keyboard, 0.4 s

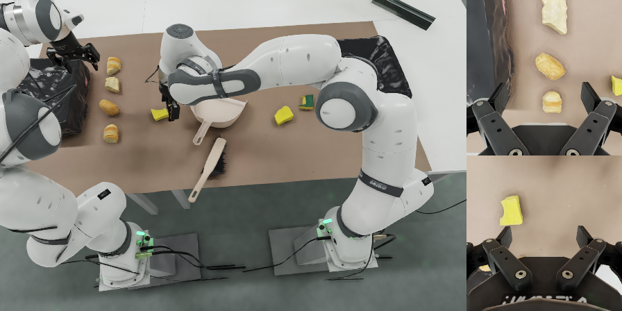R -242 852 562, -28 96 -9, 35 1 -94, 87. L -531 772 679, 0 100 0, 99 0 14, 86. Camera 974, 0 91 41, 100 0 0

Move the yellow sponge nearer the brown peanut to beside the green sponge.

R> a22 f49 w26 x1
